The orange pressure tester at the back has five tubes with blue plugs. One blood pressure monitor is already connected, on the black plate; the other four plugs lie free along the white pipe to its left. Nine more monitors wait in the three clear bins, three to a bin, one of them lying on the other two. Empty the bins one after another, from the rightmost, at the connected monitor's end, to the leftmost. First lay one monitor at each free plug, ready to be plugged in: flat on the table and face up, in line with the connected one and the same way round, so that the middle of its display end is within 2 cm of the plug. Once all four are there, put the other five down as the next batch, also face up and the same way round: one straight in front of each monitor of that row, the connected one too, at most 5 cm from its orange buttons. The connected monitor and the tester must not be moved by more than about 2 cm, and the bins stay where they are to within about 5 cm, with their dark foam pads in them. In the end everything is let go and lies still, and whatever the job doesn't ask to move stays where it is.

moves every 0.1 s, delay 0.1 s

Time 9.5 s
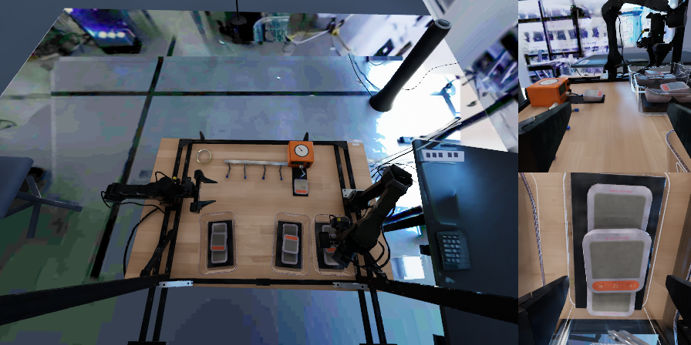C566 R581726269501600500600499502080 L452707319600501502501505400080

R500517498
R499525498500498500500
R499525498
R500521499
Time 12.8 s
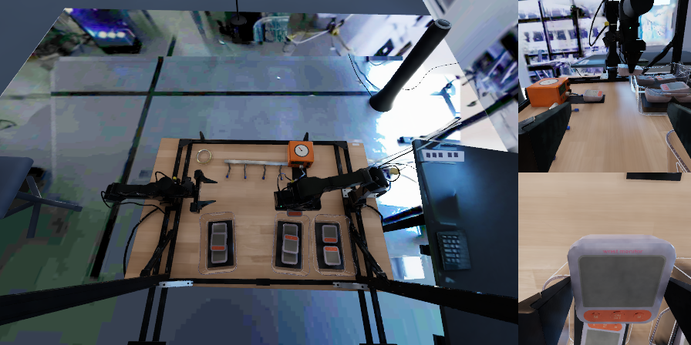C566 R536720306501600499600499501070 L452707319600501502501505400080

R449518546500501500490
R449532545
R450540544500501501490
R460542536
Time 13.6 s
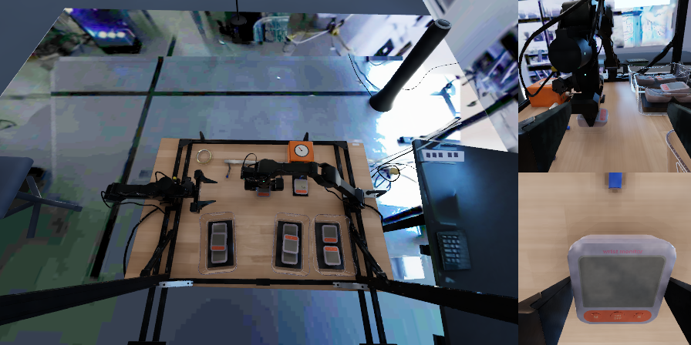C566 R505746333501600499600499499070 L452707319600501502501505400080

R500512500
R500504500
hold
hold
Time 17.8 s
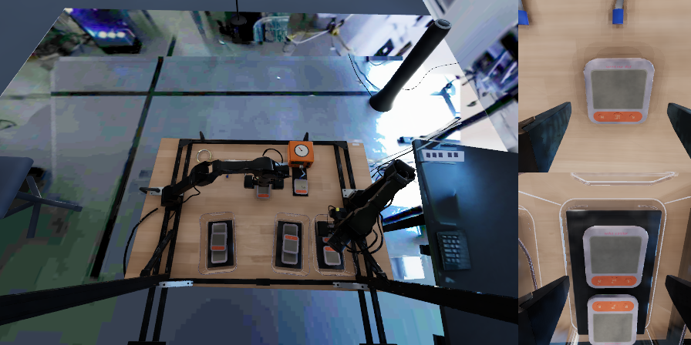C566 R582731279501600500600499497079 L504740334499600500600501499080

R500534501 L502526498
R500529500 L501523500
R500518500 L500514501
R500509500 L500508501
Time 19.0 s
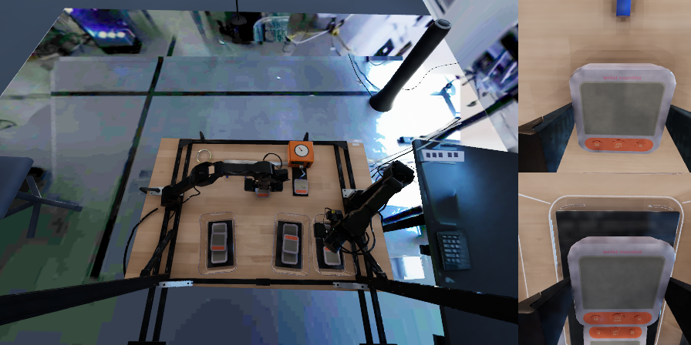C566 R582738279501600500600499498070 L503746334499600500600501500070

R500454501 L450502510
R501464501 L438502511500501501490
R500481500 L433503512
R501494500 L433502513
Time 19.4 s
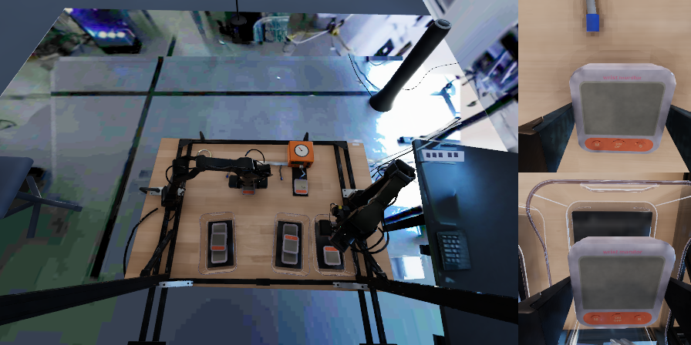C566 R582721279502600500600498498070 L482746337498600500600502500070

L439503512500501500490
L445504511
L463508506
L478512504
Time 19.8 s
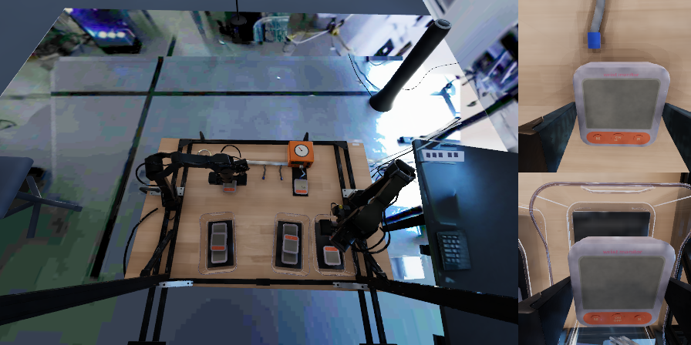C566 R582721279502600500600498498070 L458746341498600500600502498065

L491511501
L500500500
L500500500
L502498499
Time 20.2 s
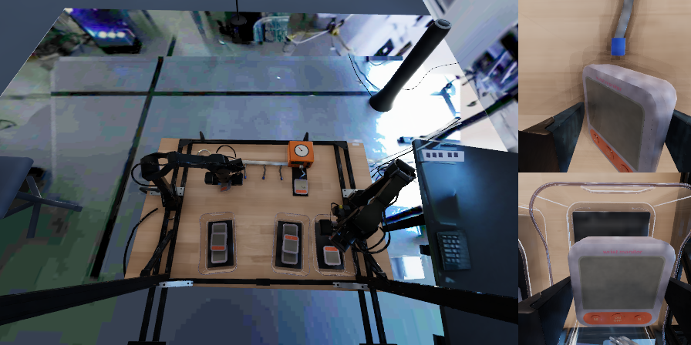C566 R582721279502600500600498498070 L455748342498600500600502499057

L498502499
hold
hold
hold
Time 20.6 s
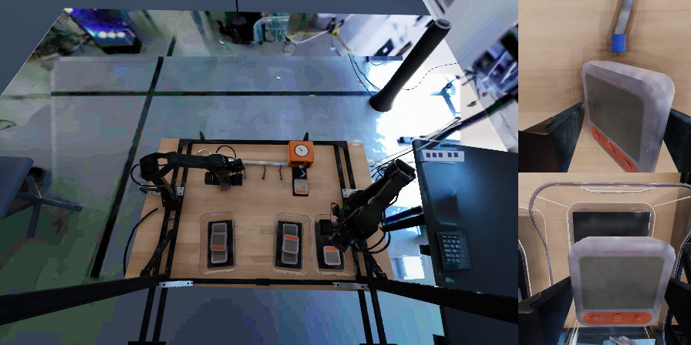C566 R582721279502600500600498498070 L455748342498600500600502498057

hold
L500500500500500501523
L500500500500500501523
L501499500500500500514
hold
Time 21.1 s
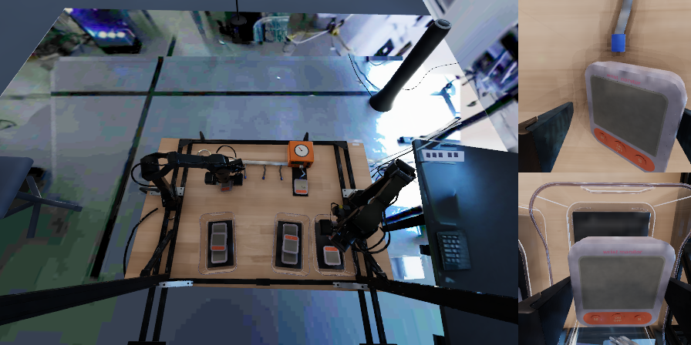C566 R582721279502600500600498498070 L455748342497600500600503498078

hold
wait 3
L501500501
L504500501
L506501500500501500500
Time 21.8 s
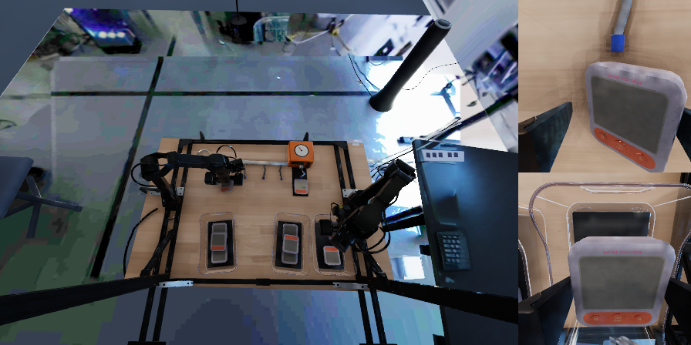C566 R582721279502600500600498498070 L455748342497600500600503498078

L508500500500502500500
L509500499
L507501499
L506500499500501500500
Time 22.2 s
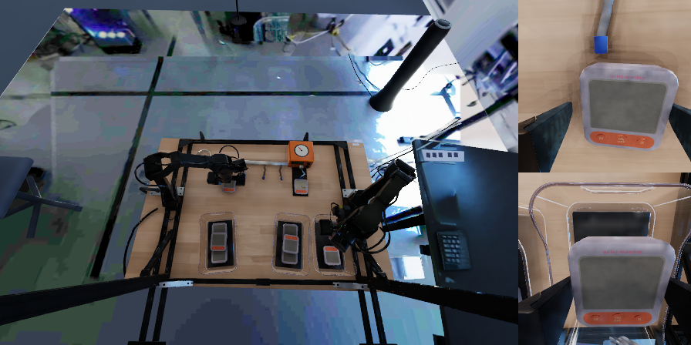C566 R582721279502600500600498498070 L458748342498600500600502496078

L503501500
hold
hold
hold
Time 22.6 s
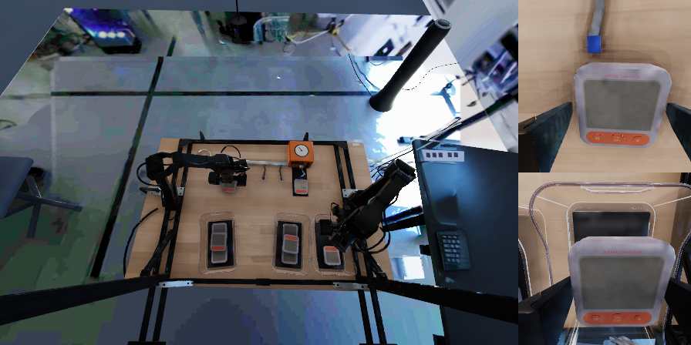C566 R582721279501600500600499498070 L459748342497600500600503496078

hold
L500502500
L500504500500501500500
L499506500
L499506500
L499504500500501500477
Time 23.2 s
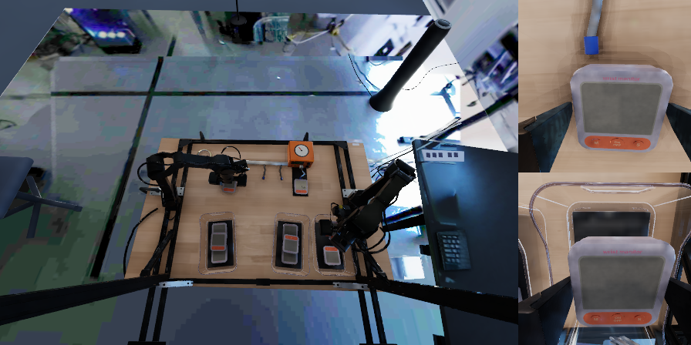C566 R582721279501600500600499498070 L460750342498600500600502495078

L500501500500500500477
L500500500500500500486
L499500500499500501487
L499500500499500501487
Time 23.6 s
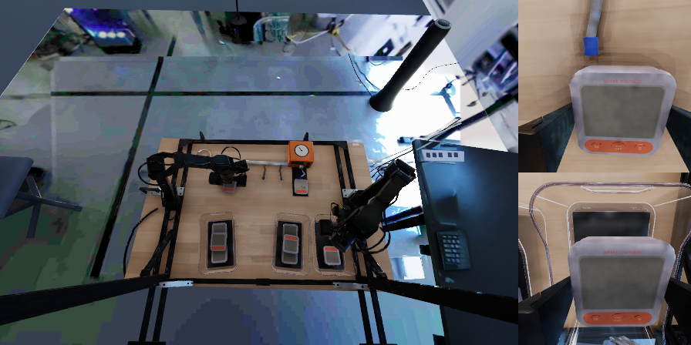C566 R582721279501600500600499498070 L459750342498600500600502494070

L500500500500500500487
hold
hold
L499498499
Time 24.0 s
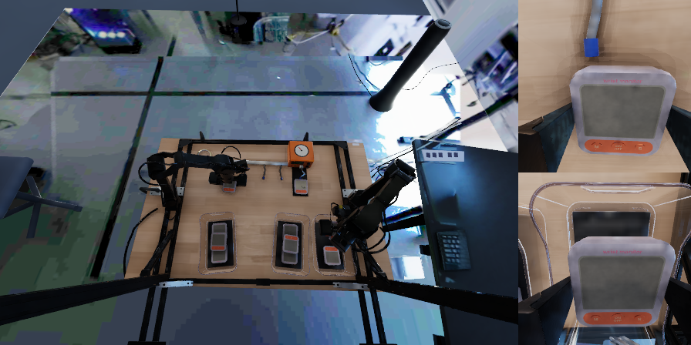C566 R582721279501600500600499498070 L459750342497600499600502494070

L498496499
L493495501500499500490
L488496502500498500490
L488499502500497500490
L489502501500497501490
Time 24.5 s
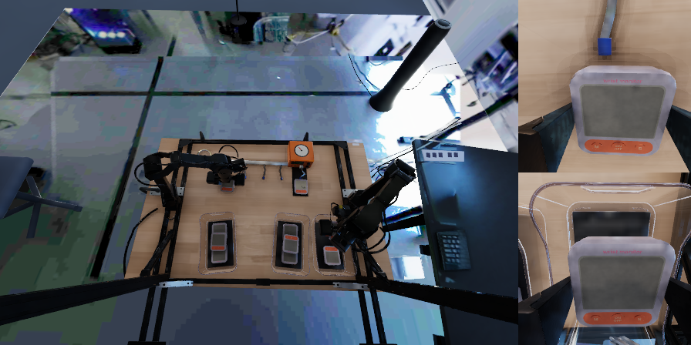C566 R582721279501600500600499498070 L457749342498600499600502496070

L493504501
L498504501
L500503501
hold
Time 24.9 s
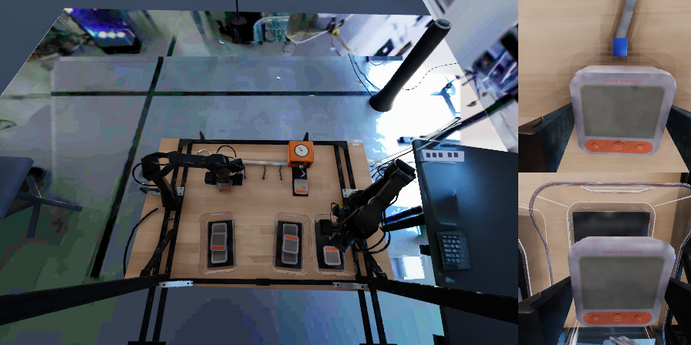C566 R582721279501600500600499498070 L455750342497600500600503498070

hold
hold
hold
R497500502 L499499500500500500514
R495500504 L499500499500500500510
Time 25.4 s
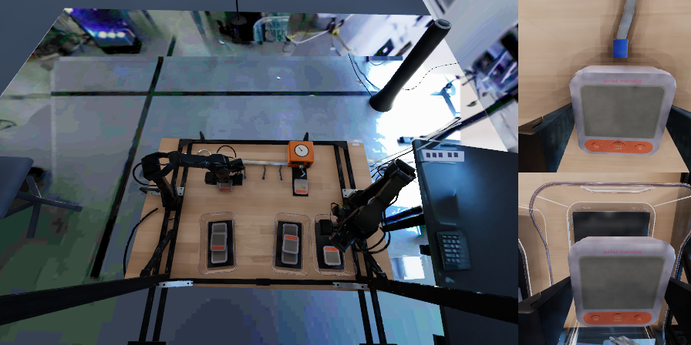C566 R582721279501600500600499498070 L454750343497600499600503498070

R482500514 L500498500500500499509
R470500523 L499498500
R457499534 L500485499
R451499539 L498473497
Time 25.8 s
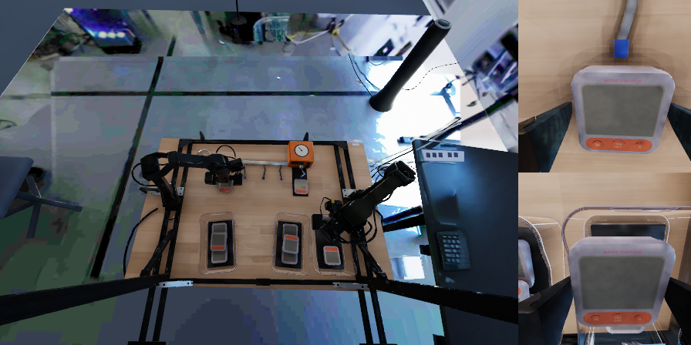C566 R573721286502600500600498497070 L454749343498600500600502498079

R446499543 L490461487
R446499543 L482456476
R446499543501499501490 L474466467
R446499543 L470479463
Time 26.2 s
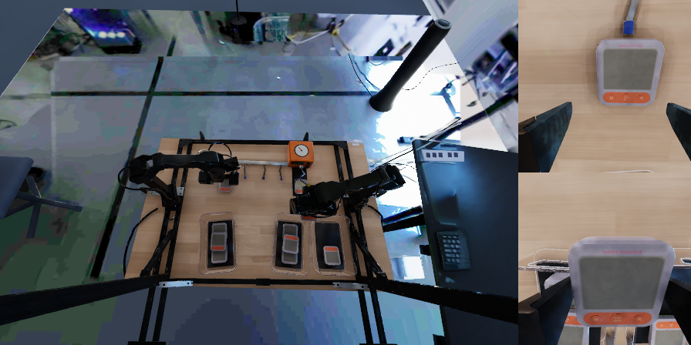C566 R551720302502600499600498498070 L450734336498600500600502498079

R446508543 L476493471
R446516544 L485498481499500501500
R445530543 L493501491
R444539544 L498500497
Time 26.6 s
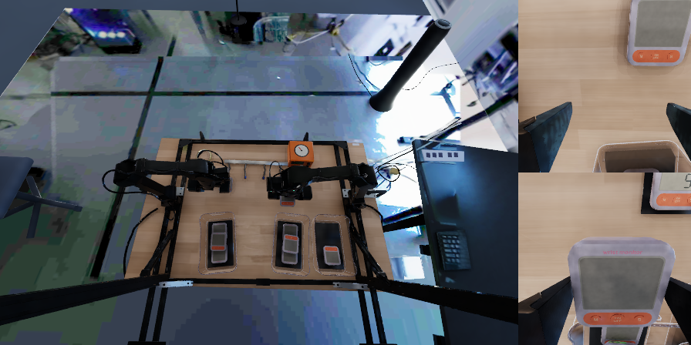C566 R529725318502600499600498498070 L442731326497600500600503498079

R448543540
R452541538
R465534527
R478529518
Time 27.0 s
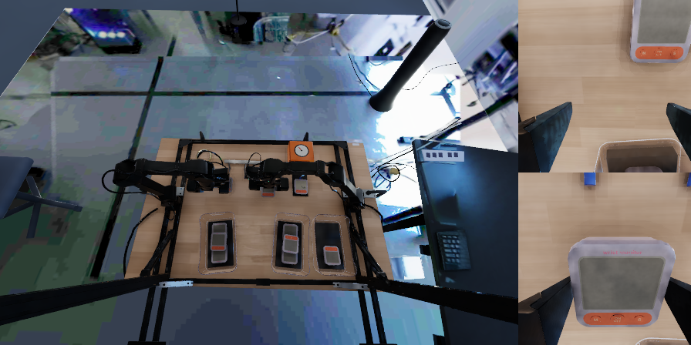C566 R509742333502600499600498498070 L441731326497600499600503498079

R490519507
R496512503
R499505501
hold
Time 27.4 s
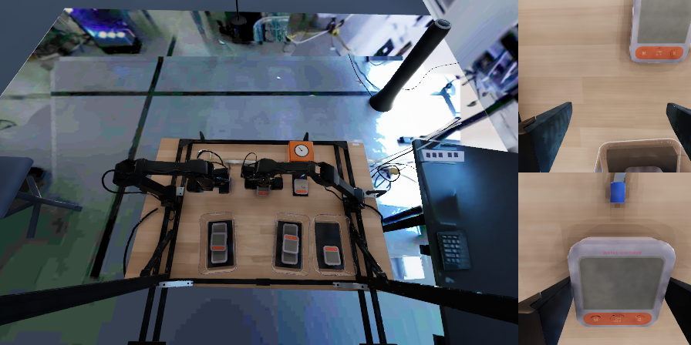C566 R505749336502600499600498498070 L441731326497600499600503498079

hold
hold
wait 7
R501499500500500501514
R501500500500500501511
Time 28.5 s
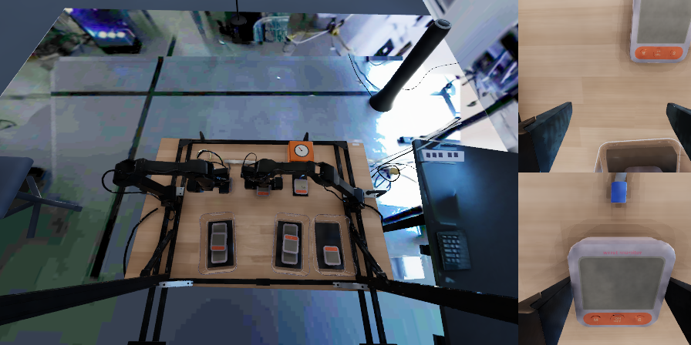C566 R505750336502600499600498498070 L441731326497600499600503498079

R500498500500500500509
R500498500
R501487498500499500500
R502475497500498500500
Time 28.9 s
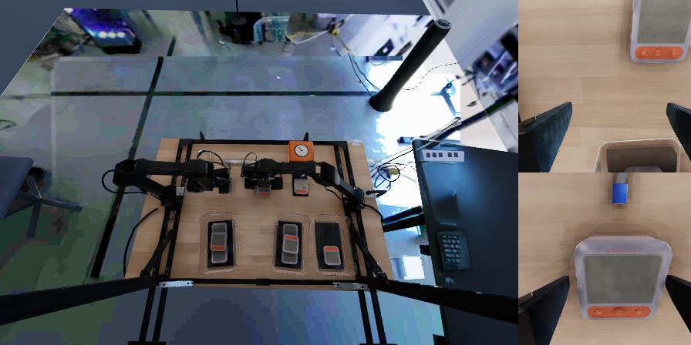C566 R504749336501600499600499498079 L441731326497600499600503498079

R510457488500488500500 L503500500
R519448479501478500500 L507500500
R531454464501463500500 L523500504
R539463455501453500500 L537499507
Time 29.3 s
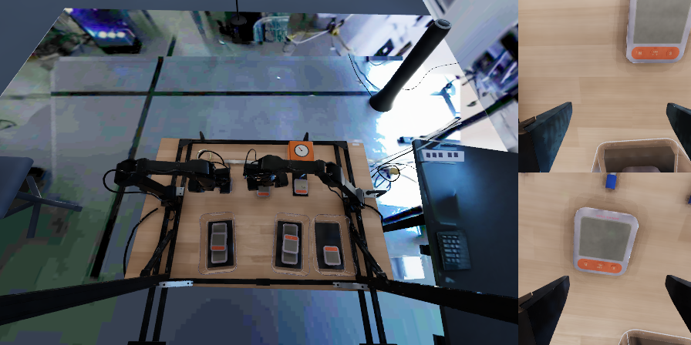C566 R510732330501600499598499520079 L444731326497600499600503498079

R544481450501447499500 L554499510
R545493449501445499500 L563499511
R545501448501444499500 L568499511501500499500
R546501448500445500500 L569498511
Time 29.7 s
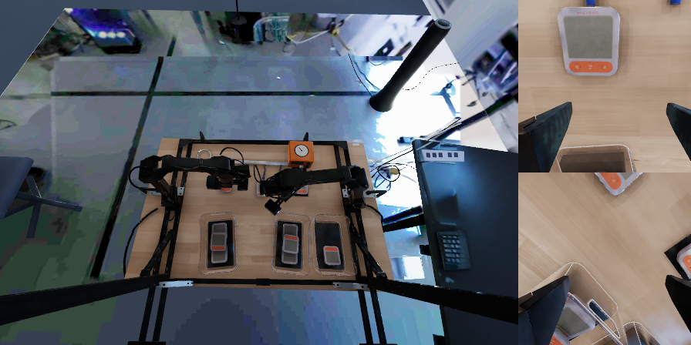C566 R528724311502600500559499581079 L466731330498600500600502498079

R546501447500445500500 L568499512
R545501448501445500500 L568498512
R546501447501444500500 L558507511
R546500448501444500500 L550513509
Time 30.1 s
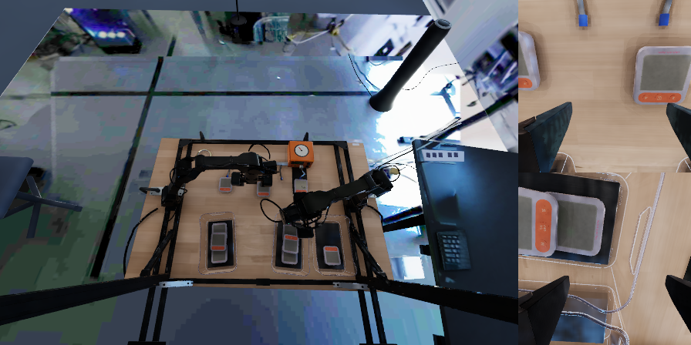C566 R547724290502600500485500599079 L493731335497600500600503498079

R546500448500445500500 L531518506
R545500448500445500500 L516517503
R545500449500445500500 L505510502
R545500449500446500500 L503503501
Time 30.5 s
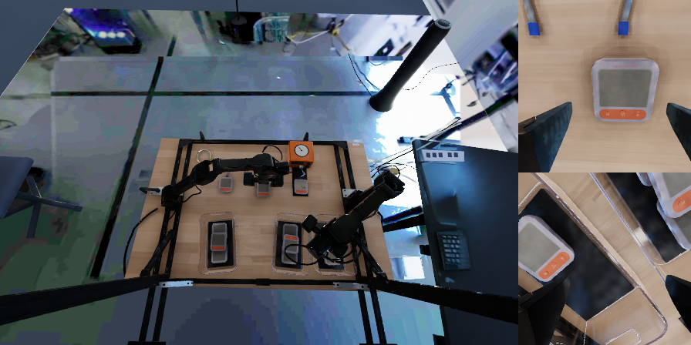C566 R567724270501600501420500560079 L503738337497600500600503498079

R537501457500455500500
R530503464500463500500
R517509479500478500500
R508515490500490500500
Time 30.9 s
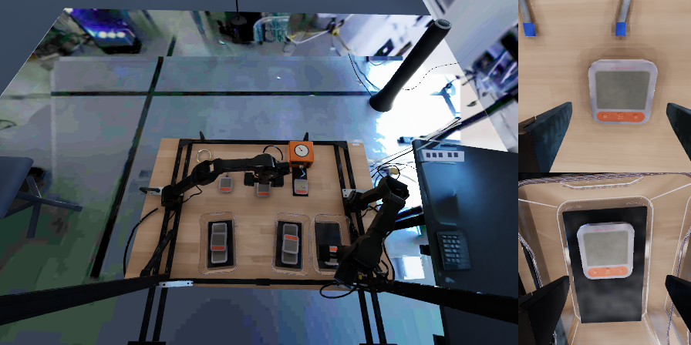C566 R581725255501600501400501505079 L504738337497600500600503498079

R502511498
R501504499
hold
hold
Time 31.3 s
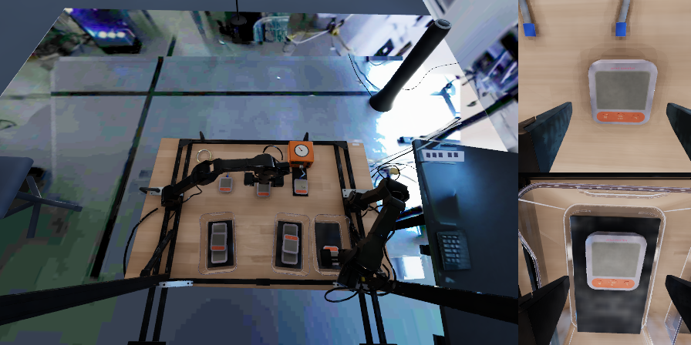C566 R583728253501600501400501499079 L504738337497600500600503498079

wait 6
R500505502500501500500 L502502499
R500510505500502500500 L502506498500500499500
R500522506500503500500 L503516498
R500532504 L503525498
R500533503 L502525499
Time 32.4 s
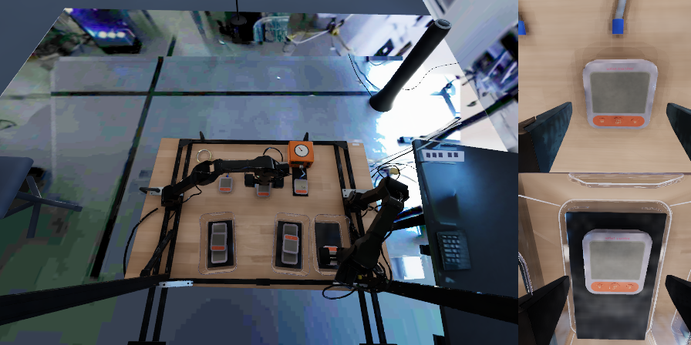C566 R583734255501600501400501502079 L505743337498600500600502498079

R500528501 L500523499
R500517500 L500514500
R500510500 L500508500
R500504500500501500477 L501503500500499500477
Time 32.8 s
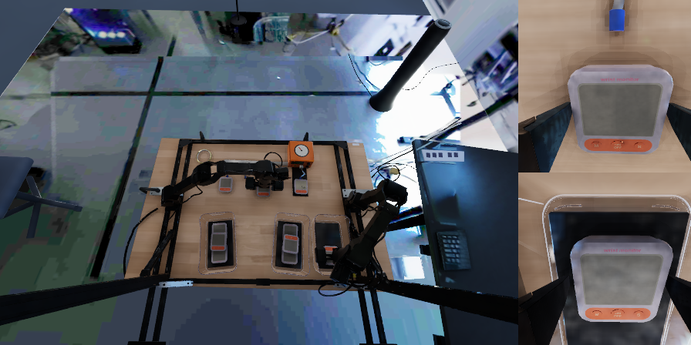C566 R583744255501600501400501502079 L505750336498600500600502498079

R500502501500501500477 L500502500499499500477
R500501501500500500486 L500499500500499500485
R500499501501500500488 L500497500500500500487
R501486500501500500487 L497490500500500500487
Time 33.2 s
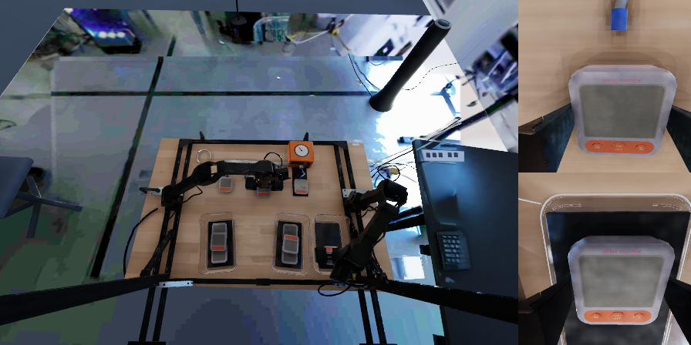C566 R583744255501600501400501503070 L505751336498600500600502499070

R500474500500500500487 L495483501500500500487
R500458500 L479487505
R500450501 L465496508
R499454500 L454503512
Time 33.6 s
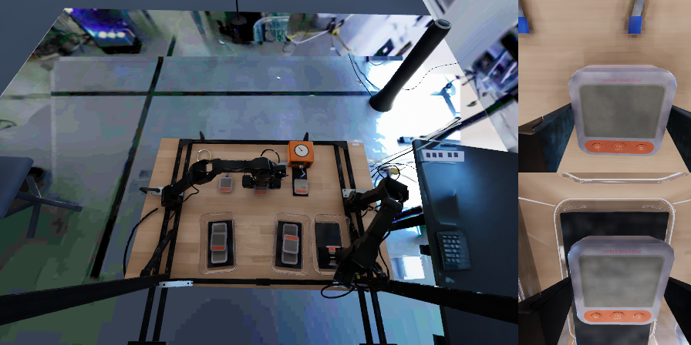C566 R582732255501600501400501503070 L499746337497600500600503499070

R500464501 L449503512500501500490
R500482500 L459507509
R500494500 L472512506
L487510502
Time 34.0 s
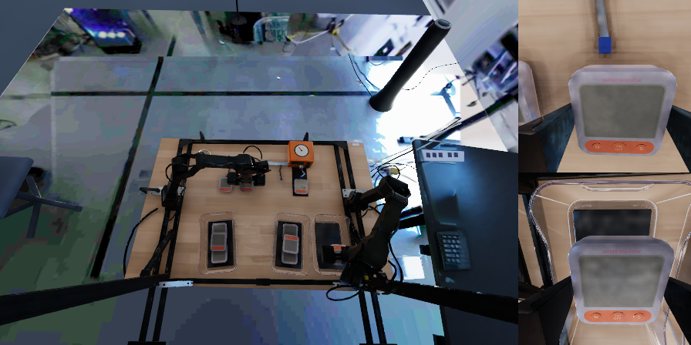C566 R582720255501600501400501503070 L482748341497600500600503498070

L495508501
L500504500
hold
hold
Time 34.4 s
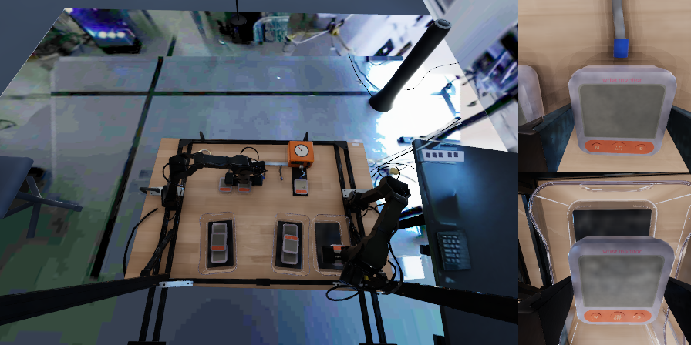C566 R582721255501600501400501503070 L479750342498600500600502498070

hold
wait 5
R498500503500503500490 L500500500500500500514
R496499505500505500490 L500500500500500500510
R485499517500518500490 L500499501500500500509
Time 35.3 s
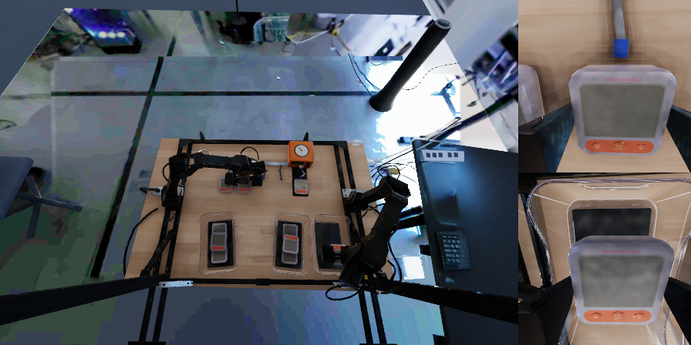C566 R582721256501600501400501505070 L479750342498600500600502498074

R475500529500529500490 L500498500
R464500543500543500490 L500485500
R459500548500549500490 L499473499
R456499552500553500490 L490461495
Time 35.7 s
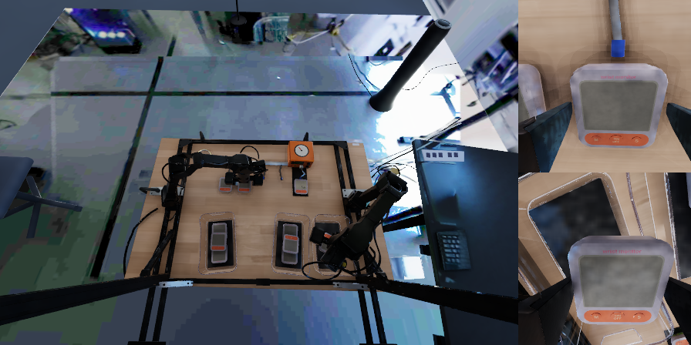C566 R571721268502600501412501548070 L480747342498600500600502498079

R456500553500553500490 L480457491
R455500553500554500490 L463468485
R455499553500554500490 L450482479
R455499553500554500490 L441494476
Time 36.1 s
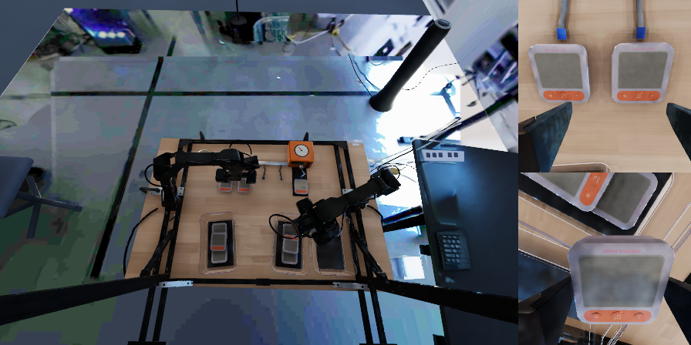C566 R552721288502600501469500595070 L469732337498600500600502498079

R455499553500554501490 L439499475
R455500553500554501490 L446502477499500501500
R455501553499554500490 L455502481
R455513554499554500490 L473500489
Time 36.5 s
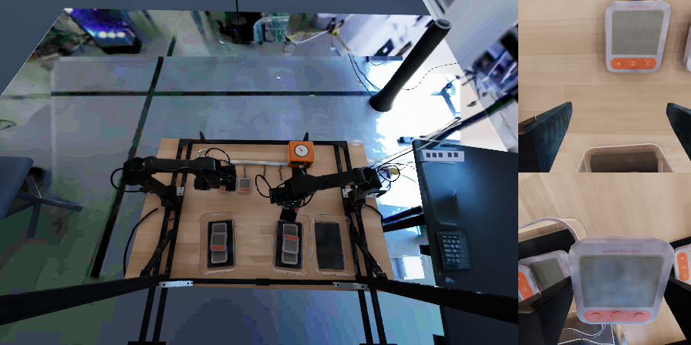C566 R533721309502600500543499591070 L447731328498600500600502498079

R455524553499554500490 L486500495
R455536551500553501490 L496500499
R456542551500552501490
R465543541500541501490
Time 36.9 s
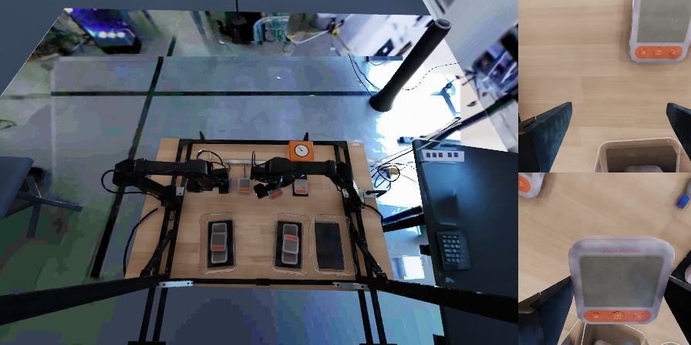C566 R514732330502600499593499537070 L441730325498600499600502498079

R473540532499532500490
R483531517500518501490
R492524508500508500490
R498515502
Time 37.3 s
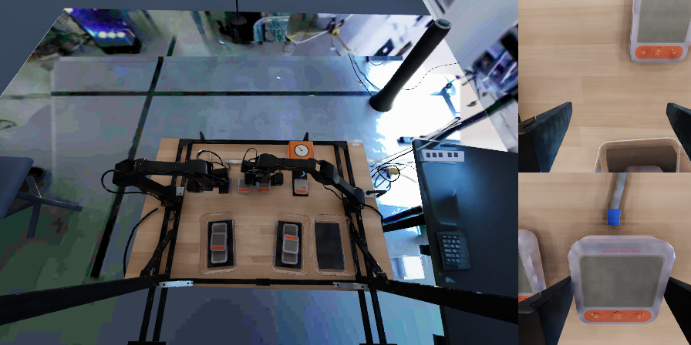C566 R505747341502600499600498499070 L441731325497600499600502498079

R500509501
R500504500
hold
hold
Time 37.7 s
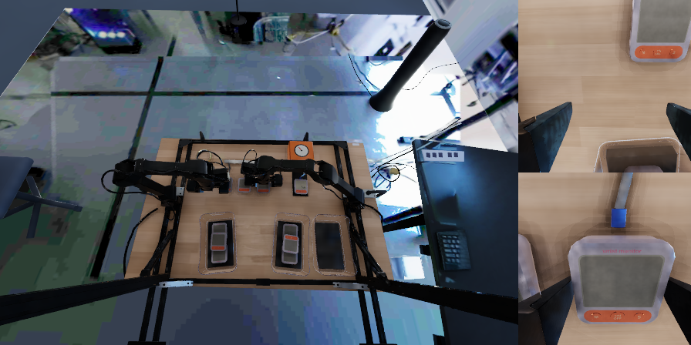C566 R505751341502600499600498499070 L441731325498600499600502498079

hold
R500500500500500500514
R499499500500500501511
R499499500500500501509
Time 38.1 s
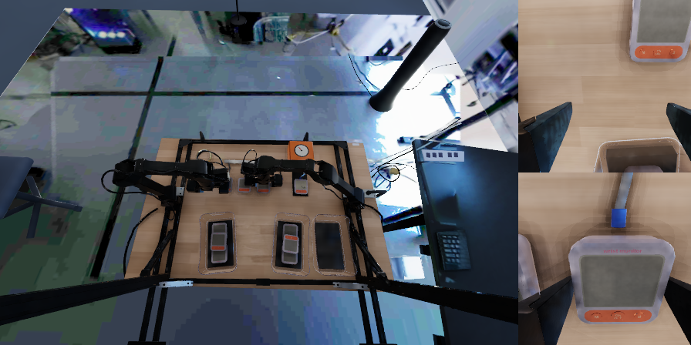C566 R505751341502600499600498499074 L441731325498600499600502498079

R500498501
R501485500
R501474498500498500500
R504457489500488501500
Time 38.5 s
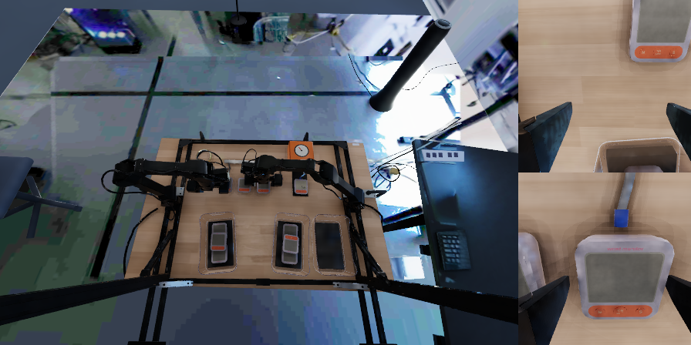C566 R504747341501600499600499499079 L441731325498600499600502498079

R508448480500478501500
R513450466501462500500
R517458457501451500500
R518476450501445500500
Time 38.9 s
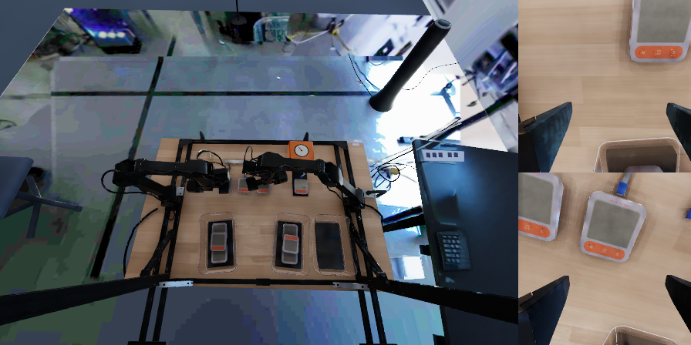C566 R508728330501600499593500537079 L441731325498600499600502498079

R518491450501444500500
R519500450502443499500
R519501449501443499500
R519500449501443499500
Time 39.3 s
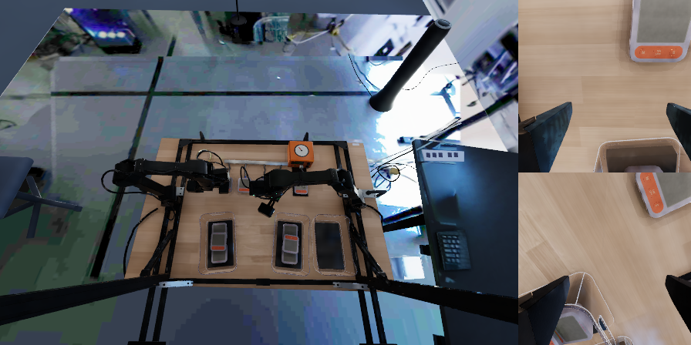C566 R517724310501600500539500592079 L441731325498600499600502498079

R518500449501443499500
R518499449501443500500
R519500449500443500500
R518500450500443500500
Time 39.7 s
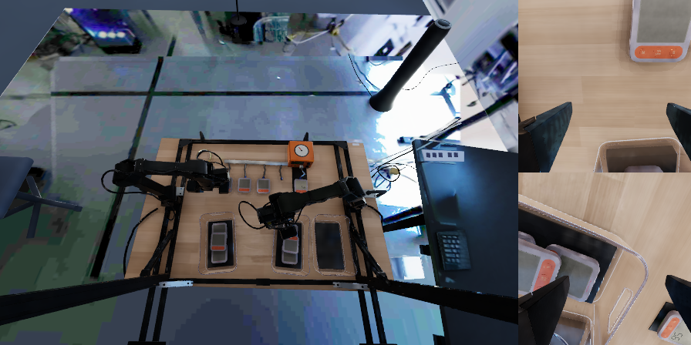C566 R525724290502600501461500592079 L441731325498600499600502498079

R518500449501443500500
R516499453501447501500
R516500456500451500500
R510505470500465500500
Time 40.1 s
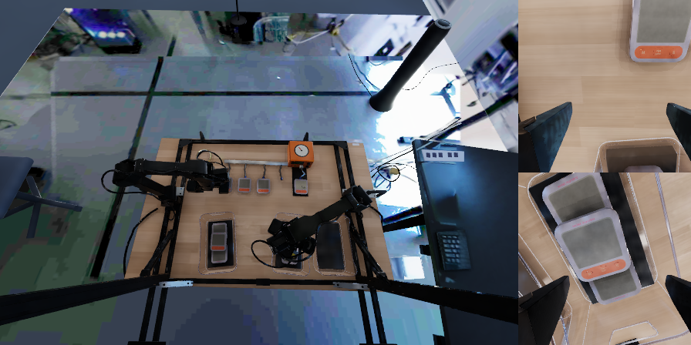C566 R533724270501600501408501539079 L441731325498600499600502498079

R507510480500477500500
R502507493500491500500
R500502498
hold
